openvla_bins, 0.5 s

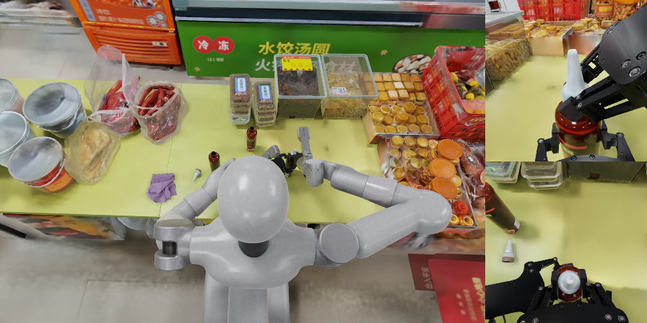R 220 -28 1256, -12 -27 96, 99 -14 9, 27. L 216 2 1311, 92 -15 37, 31 84 -45, 49. Camera 1258, 1 -48 -88

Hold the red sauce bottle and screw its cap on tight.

129 127 129 128 128 129 211 128 129 127 128 129 128 115
